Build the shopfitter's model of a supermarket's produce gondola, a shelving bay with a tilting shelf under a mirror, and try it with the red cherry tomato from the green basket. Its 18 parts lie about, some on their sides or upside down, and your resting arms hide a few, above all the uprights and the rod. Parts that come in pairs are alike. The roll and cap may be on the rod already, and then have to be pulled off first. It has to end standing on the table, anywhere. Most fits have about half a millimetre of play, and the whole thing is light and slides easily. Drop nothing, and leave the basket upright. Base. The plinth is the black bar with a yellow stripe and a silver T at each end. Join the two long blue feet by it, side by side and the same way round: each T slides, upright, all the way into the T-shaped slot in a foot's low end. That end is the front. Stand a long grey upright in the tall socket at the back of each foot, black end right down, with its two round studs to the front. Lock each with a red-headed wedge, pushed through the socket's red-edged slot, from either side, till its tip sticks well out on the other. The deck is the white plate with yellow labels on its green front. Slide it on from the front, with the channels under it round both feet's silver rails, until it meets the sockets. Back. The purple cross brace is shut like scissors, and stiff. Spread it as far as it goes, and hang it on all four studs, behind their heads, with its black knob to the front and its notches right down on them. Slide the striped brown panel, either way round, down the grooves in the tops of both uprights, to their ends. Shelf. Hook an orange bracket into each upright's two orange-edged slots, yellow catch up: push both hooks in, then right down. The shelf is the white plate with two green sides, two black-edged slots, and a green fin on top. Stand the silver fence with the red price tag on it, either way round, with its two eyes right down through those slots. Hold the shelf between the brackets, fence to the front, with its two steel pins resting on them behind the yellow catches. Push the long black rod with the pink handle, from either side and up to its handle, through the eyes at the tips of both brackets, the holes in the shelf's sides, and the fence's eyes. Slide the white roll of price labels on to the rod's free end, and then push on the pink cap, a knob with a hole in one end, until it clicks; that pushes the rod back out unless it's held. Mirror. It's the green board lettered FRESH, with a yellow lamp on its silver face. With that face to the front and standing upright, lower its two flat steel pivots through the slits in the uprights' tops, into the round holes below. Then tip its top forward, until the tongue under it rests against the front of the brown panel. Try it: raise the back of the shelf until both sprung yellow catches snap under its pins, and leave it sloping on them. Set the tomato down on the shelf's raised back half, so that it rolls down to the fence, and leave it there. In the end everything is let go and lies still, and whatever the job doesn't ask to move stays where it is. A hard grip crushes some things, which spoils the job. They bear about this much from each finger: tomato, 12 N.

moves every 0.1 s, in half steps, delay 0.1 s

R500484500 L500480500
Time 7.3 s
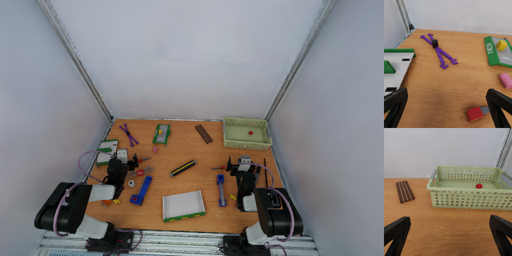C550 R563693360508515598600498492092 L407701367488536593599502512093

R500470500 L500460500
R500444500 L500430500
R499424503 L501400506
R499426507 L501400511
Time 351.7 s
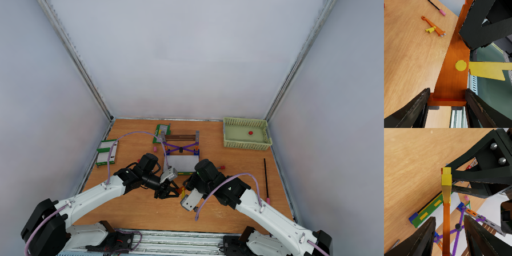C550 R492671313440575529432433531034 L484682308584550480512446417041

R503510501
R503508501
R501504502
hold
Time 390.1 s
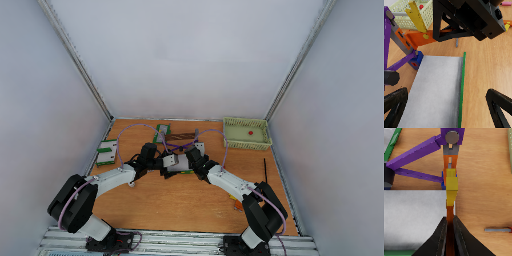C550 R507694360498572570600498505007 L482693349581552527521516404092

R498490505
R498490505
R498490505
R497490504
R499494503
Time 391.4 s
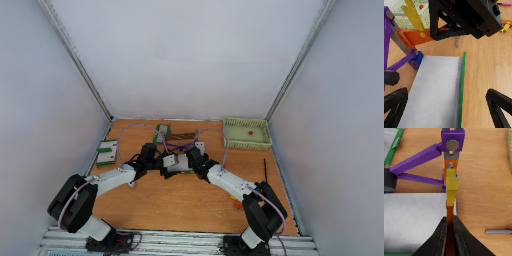C550 R506693361497571570600499504007 L482693349581552527521516404092

R504504498
R504504498
R504504498
R504504498
R501504497
R501504497
R501504497
R501504497
R501504497
R501504497
R502504499
R501504502501498497494
R500506504
R499504507
R499504512
R500504513
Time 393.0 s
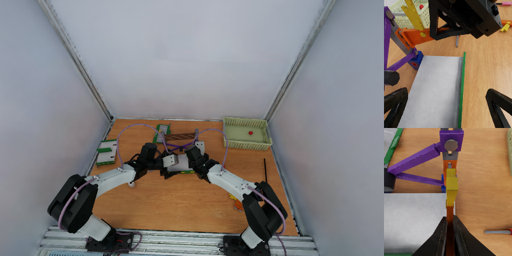C550 R507693361498571570600499505007 L482693349581552527521516404092

R498502513
R495496512
R491494509
R491492509
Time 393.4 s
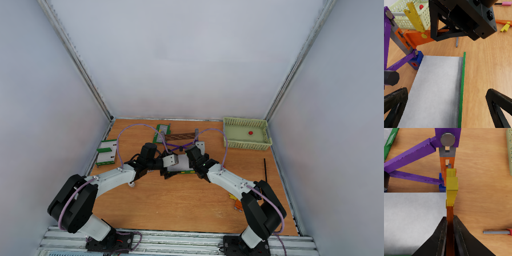C550 R508695362499572570600497504007 L482693349581552527521516404092

R491492509
R493492508
R493492508
R493490508
R493490508
R495490507
R495490507
R495490507
R495490507
R496490505
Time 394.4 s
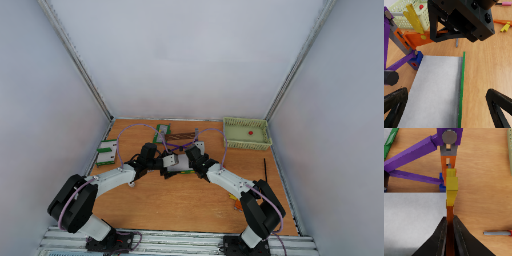C550 R507695362499572570600497505007 L482693349581552527521516404092

R497492504
R496494502
R496494502
R500498491
R502500483500500500494
R505504475
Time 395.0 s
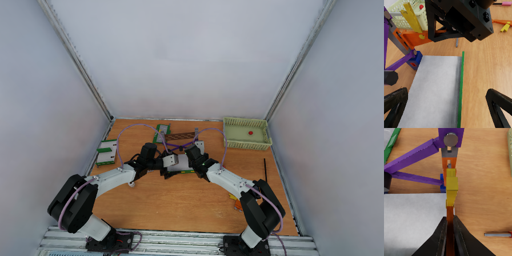C550 R507694363498571570600497505007 L482693349581552527521516404092

R509506470496500497494
R506500474497500499494
R504496478498496501494
R506502477
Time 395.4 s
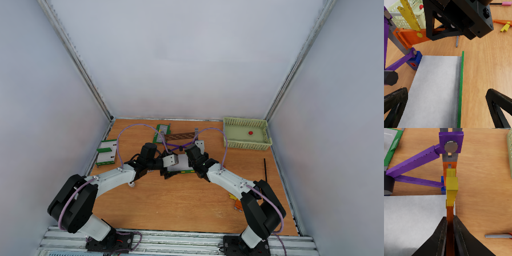C550 R507693363498570571600498505007 L482693349581552527521516404092

R504502478
R505502479
R506502481
R504502482
R505502484
R505502484
R505502484
R504502482
R502502483
R504502482
R505504484
R504506486
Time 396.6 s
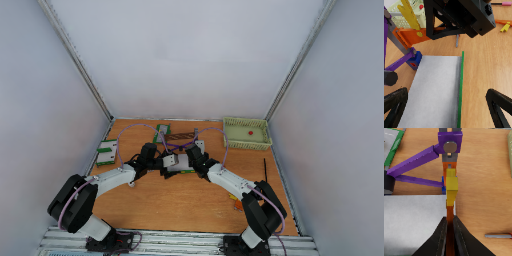C550 R507693363497570571600499506007 L482693349581552527521516404092

R503506489
R504518491494500497493
R504526491493500495494
R503524494493500495493
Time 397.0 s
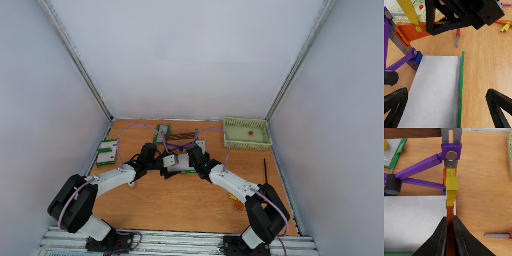C550 R507691362495569572600501507007 L482693349581552527521516404092

R503520494494502497493
R503518496494502497493
R503516496495502496494
R501514497
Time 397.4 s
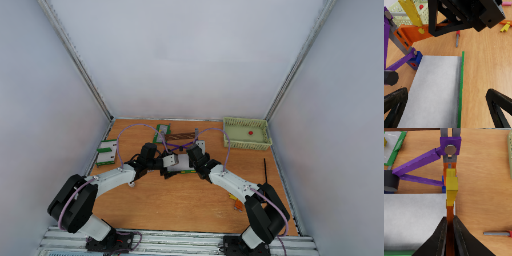C550 R507692361496571571600500507007 L482693349581552527521516404092

R500506500
hold
R501496502
R502494504
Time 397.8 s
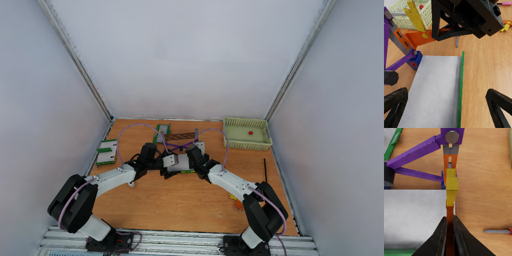C550 R507694361496572569600498507007 L482693349581552527521516404092

R502494504
R502494504
R502494504
R502496504
R499496503
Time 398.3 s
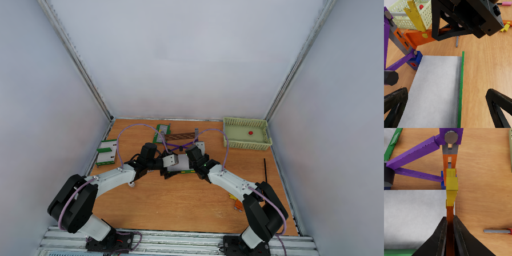C550 R507694361497572569600498506007 L482693349581552527521516404092

R499496503
R499496503
R498496501
R496496505
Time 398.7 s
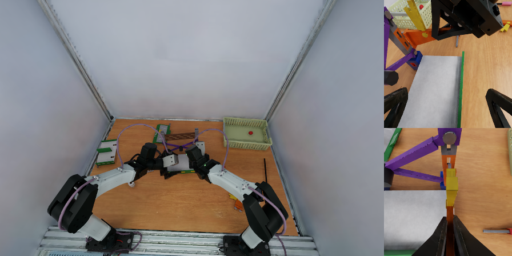C550 R507694361497572570600498506007 L482693349581552527521516404092

R494496506502498504493
R492496506
R492496506
R492496506
R492496506
R492496506
R494496506
R494496506
R496496505
R496496502
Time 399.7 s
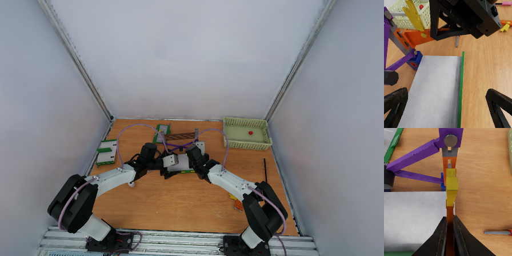C550 R507693361497571570600499506007 L482693349581552527521516404092

R496498502
hold
hold
hold
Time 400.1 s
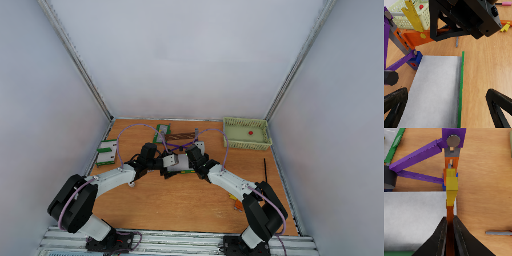C550 R506694361496571570600500507007 L482693349581552527521516404092

R501496502
R501496502
R504496503502502499494
R506496503
R506498503
R506498503
R505498502
R505498502
R505498502
R505498502
R504498500
R503498501
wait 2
R503500501
R505500502503500496494
R505500502
R505500502
